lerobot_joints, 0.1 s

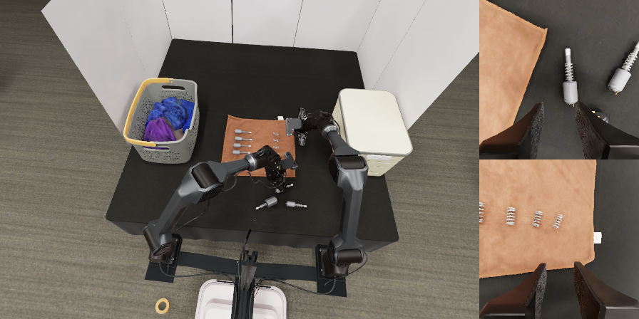R joints 10 132 -107 19 43 -100, 550 -172 97, 42 31 -85, 89 4 45, 29. L joints -50 129 -100 -6 51 18, 297 -103 70, 9 -24 -97, -92 -40 1, 35. Camera -198 22 1031, 52 3 -85, 7 -100 0
{"right_j1.pos": 10.2, "right_j2.pos": 132.2, "right_j3.pos": -106.8, "right_j4.pos": 19.2, "right_j5.pos": 43.3, "right_j6.pos": -99.8, "right_grip.pos": 29, "left_j1.pos": -50.1, "left_j2.pos": 129.0, "left_j3.pos": -100.4, "left_j4.pos": -5.7, "left_j5.pos": 51.3, "left_j6.pos": 17.7, "left_grip.pos": 35}

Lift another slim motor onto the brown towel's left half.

{"right_j1.pos": 10.2, "right_j2.pos": 132.0, "right_j3.pos": -106.6, "right_j4.pos": 18.7, "right_j5.pos": 41.6, "right_j6.pos": -100.3, "right_grip.pos": 30, "left_j1.pos": -53.8, "left_j2.pos": 131.7, "left_j3.pos": -101.1, "left_j4.pos": -3.2, "left_j5.pos": 48.1, "left_j6.pos": 8.7, "left_grip.pos": 36}
